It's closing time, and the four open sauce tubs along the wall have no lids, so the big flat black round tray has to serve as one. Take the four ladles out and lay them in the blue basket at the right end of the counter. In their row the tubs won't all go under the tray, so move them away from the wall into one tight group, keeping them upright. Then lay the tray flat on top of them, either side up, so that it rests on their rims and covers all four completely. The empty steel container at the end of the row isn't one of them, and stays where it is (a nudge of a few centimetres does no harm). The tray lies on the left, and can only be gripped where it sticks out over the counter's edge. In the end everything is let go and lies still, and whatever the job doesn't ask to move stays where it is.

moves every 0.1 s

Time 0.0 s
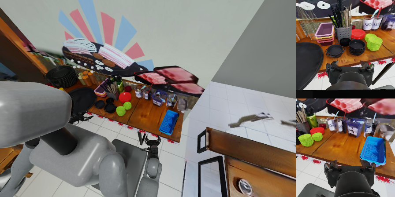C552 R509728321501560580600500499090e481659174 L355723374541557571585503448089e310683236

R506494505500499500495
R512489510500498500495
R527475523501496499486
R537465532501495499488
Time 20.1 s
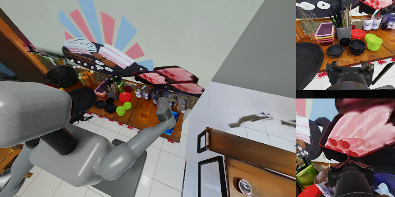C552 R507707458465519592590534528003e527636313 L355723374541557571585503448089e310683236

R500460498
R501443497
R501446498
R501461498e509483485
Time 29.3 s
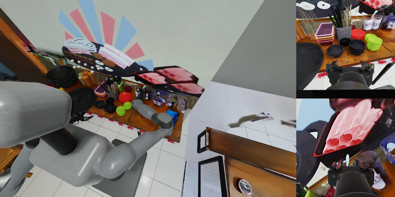C552 R489708453515524596575561473043e528654310 L355723374541557571585503448089e310683236

R500502513e494517502
R498501506500499500460e497515498
R500503502500500501460
R500502500500500501467
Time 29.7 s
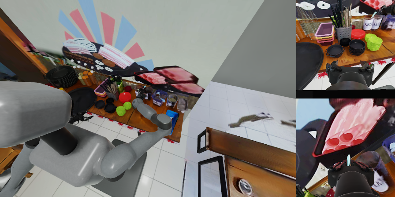C552 R489708455514524596575561473008e526658311 L355723374541557571585503448089e310683236

R499500500500500500487
R499502499
R499502499
R499502499
R499493499
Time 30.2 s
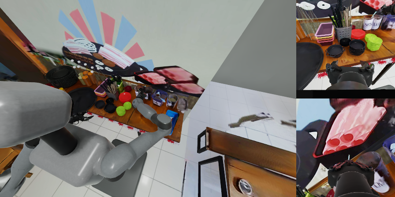C552 R489708455515524596575561473003e527657310 L355723374541557571585503448089e310683236

R499483498
R498461498
R499442498e510484492
R499443500503500501498e509489492
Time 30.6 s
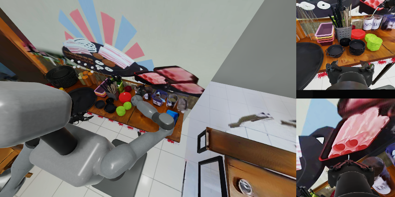C552 R488695454515526595575560472003e529653309 L355723374541557571585503448089e310683236

R500457501503500501498
R500479501
R500487502
R500494501
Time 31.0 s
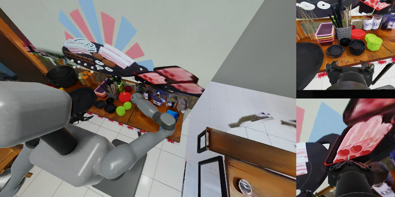C552 R488689453515525596575560473003e530651308 L355723374541557571585503448089e310683236

R500494501
R500494501
R499495501
R499497500
R499498500
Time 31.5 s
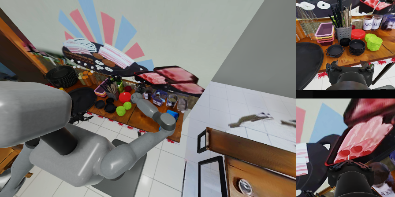C552 R488688454514525596575561473003e530651308 L355723374541557571585503448089e310683236

hold
hold
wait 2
R505501493498500500498
R510502486495499500498
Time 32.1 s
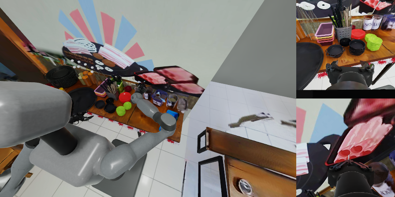C552 R489688452514526595575560473003e532649306 L355723374541557571585503448089e310683236

R524505469488498499498
R534506455483497498498
R544502447482497498498
R546502445482497498498
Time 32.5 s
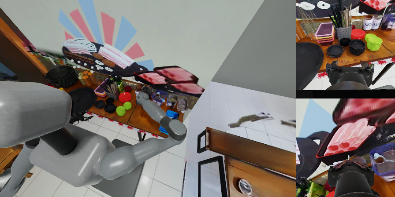C552 R499693433508549587578551464003e541642291 L355723374541557571585503448089e310683236

R547504444481497498498
R546505445481497498498
R546507448482498498498
R545510450482498498498
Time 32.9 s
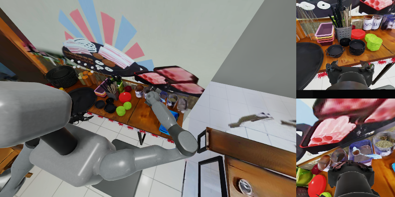C552 R515697410505572569582537456003e546637274 L355723374541557571585503448089e310683236

R544518451481497498498
R546522454481498498498
R546527455481498498498
R544530458481497498498
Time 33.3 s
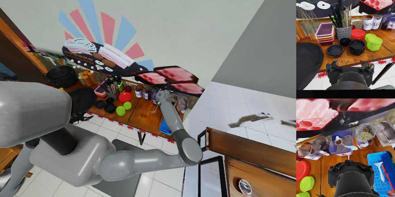C552 R531706391503588547586522454003e547633267 L355723374541557571585503448089e310683236

R544536459481497498498
R543539461482498498498
R546537461481498497498
R552537457479496495498e443380570
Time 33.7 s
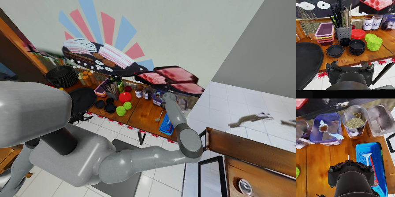C552 R538722379498596528588515455003e544618273 L355723374541557571585503448089e310683236

R562539454479497493498e438401578
R572538453481499491498e440431577
R564533465487500490498e457466559
R543530480492500491498e479497538
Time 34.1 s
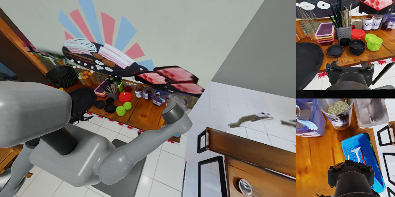C552 R554736367503599512590502456003e530598293 L355723374541557571585503448089e310683236

R512525493496500497498
R502519496
R501508498500500500524
R500502499500500500524
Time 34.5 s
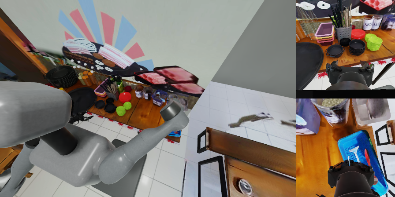C552 R556742366505599510590500456013e529601297 L355723374541557571585503448089e310683236

R500500499500500500519
R500500499500500500506
Re497498504
Re497499504
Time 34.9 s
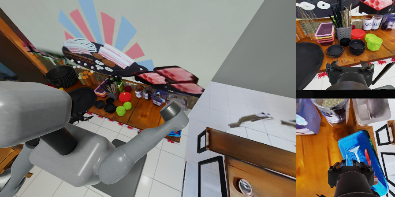C552 R556742366504599510590500456025e529601297 L355723374541557571585503448089e310683236

hold
hold
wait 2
R500492500500499500500
R500484500501498500500
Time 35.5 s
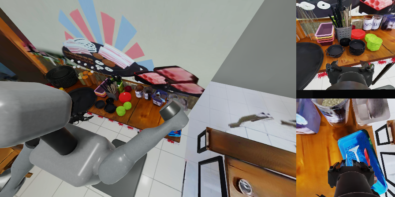C552 R556740365505599510590500457025e528599296 L355723374541557571585503448089e310683236

R499465504503495500500
R498452505504493500500
R494447520508489500500
R489451530511485500500
